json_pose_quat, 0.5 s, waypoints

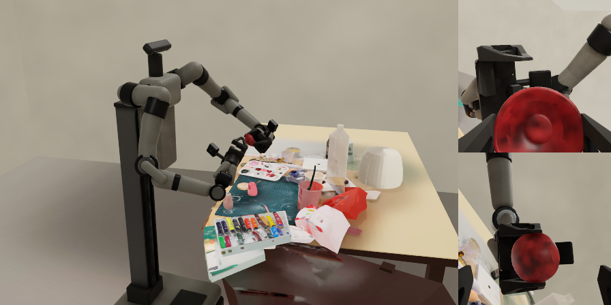R 350 -4 249, -7 96 28, 47 -22 86, 89. L 380 85 254, -27 -91 31, -79 39 46, 58. Camera 892 -1666 861, -31 89 -34, 94 33 0
{"right": {"position": [0.350, -0.004, 0.249], "rotation": [0.213, -0.118, -0.588, -0.771], "gripper": 0.089}, "left": {"position": [0.380, 0.085, 0.254], "rotation": [0.751, 0.457, -0.366, 0.306], "gripper": 0.058}}

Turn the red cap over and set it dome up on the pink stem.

{"right": {"position": [0.367, 0.016, 0.258], "rotation": [0.234, -0.120, -0.548, -0.794]}, "left": {"position": [0.369, 0.078, 0.275], "rotation": [0.796, 0.432, -0.292, 0.308], "gripper": 0.052}}
